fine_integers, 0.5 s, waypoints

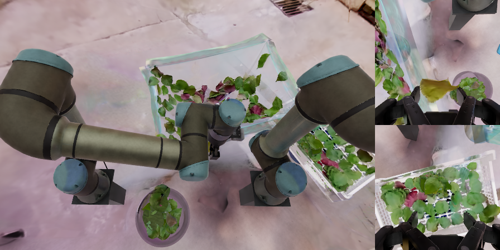R 296 -777 538, 1 0 -100, 96 26 1, 87. L 133 -118 579, 3 7 -100, -100 2 -3, 71. Camera -164 -12 1363, 45 -1 -89, 1 -100 2
29600,-77718,53850,19040,24933,71,8730,13284,-11849,57906,-21503,21942,417,7057

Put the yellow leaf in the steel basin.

29590,-77694,53857,19028,24932,46,8760,-4977,-8746,37748,-16767,23689,2337,7034
